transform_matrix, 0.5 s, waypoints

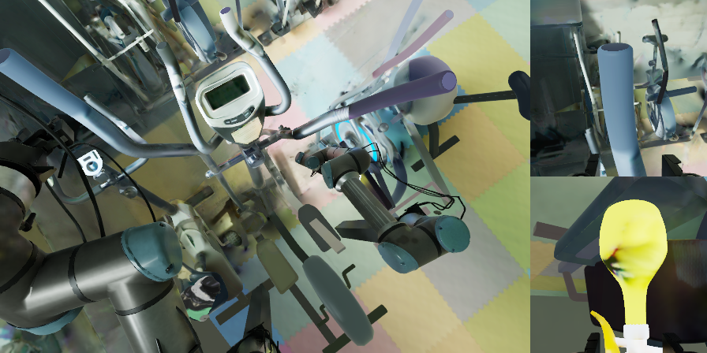R 337 -492 393, -80 -52 -29, 54 -84 4, 52. L 735 308 1625, 75 -15 -64, -20 -98 0, 52. Camera 366 86 2074, 15 -11 -98, -58 -81 0
right matrix: 0.266 0.538 -0.800 0.337 0.129 -0.842 -0.524 -0.492 -0.955 0.036 -0.293 0.393; gripper: 0.052
left matrix: 0.632 -0.198 0.749 0.735 -0.124 -0.980 -0.154 0.308 0.765 0.005 -0.644 1.625; gripper: 0.052

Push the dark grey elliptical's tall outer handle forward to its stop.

done
